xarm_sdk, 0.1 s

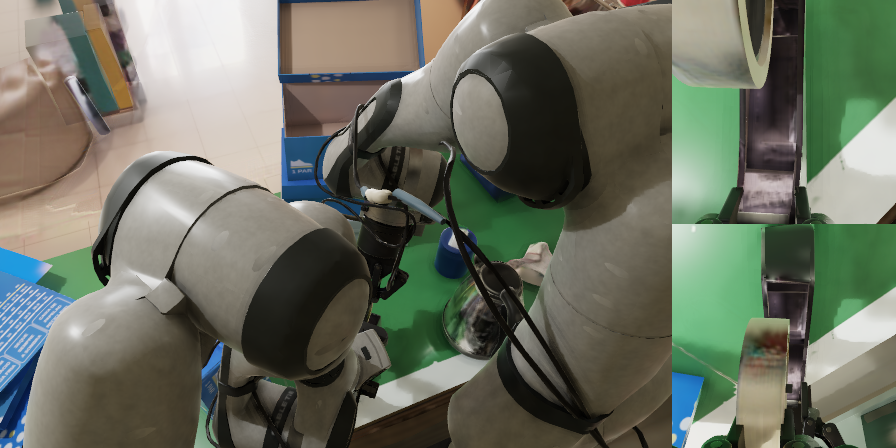R 330 -165 179, -35 38 -85, -71 -71 -2, 21. L 248 -99 70, 24 -22 -94, -69 -72 -1, 32. Camera -97 58 1003, 58 -24 -78, -38 -93 0
right.set_servo_cartesian([329.6, -165.4, 179.2, -178.4, 31.4, -44.0])
right.set_gripper_position(205)
left.set_servo_cartesian([247.8, -99.1, 69.6, -179.6, -19.2, -43.9])
left.set_gripper_position(309)

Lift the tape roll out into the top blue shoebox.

right.set_servo_cartesian([325.4, -173.2, 200.6, -180.5, 31.7, -45.7])
right.set_gripper_position(3)
left.set_servo_cartesian([243.9, -104.0, 65.7, -180.2, -18.0, -44.2])
left.set_gripper_position(0)
